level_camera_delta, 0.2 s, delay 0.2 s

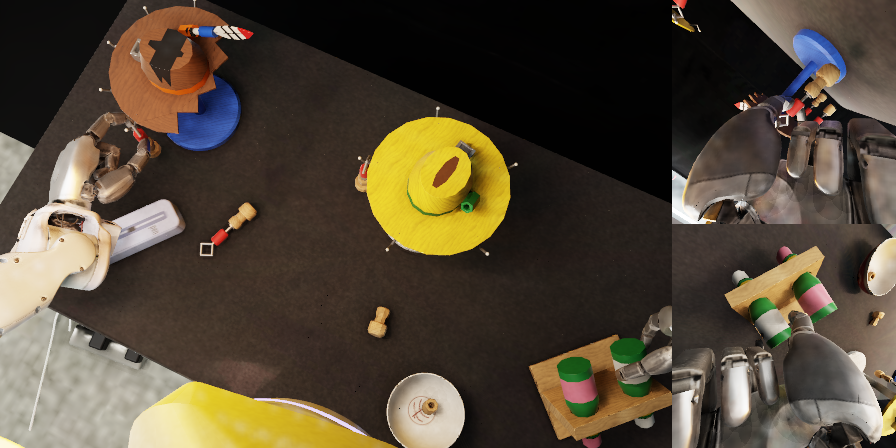R 431 857 -11, -18 86 -48, -74 -44 -52, 64, tips -51 -57 198, -50 -133 202, -22 -78 100, -2 -81 93, 16 -87 81. L -294 845 328, 68 47 56, -64 0 77, 11, tips -39 85 186, -40 111 194, -20 79 100, 0 81 94, 18 85 83. Camera 955, 0 98 22, 100 0 0

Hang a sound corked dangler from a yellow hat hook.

R468461549526480504497t500499500i500501500m500500500r500500500 L500500500500500500489i500499500
